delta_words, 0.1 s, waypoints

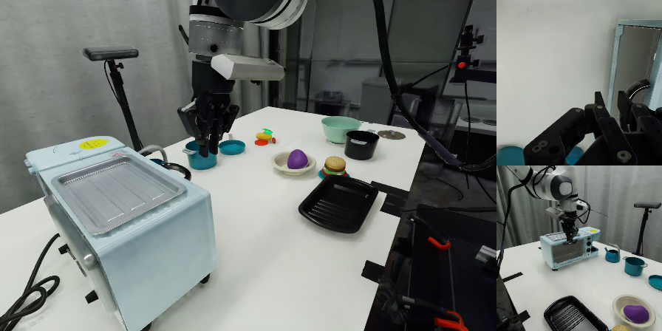R -85 201 458, -15 99 -6, -65 -14 -75, 24. Camera 431, -1 46 89, 100 3 0

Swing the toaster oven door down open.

R left 33 down 5 tipnear 3 cw 1 tipright 2 open 1
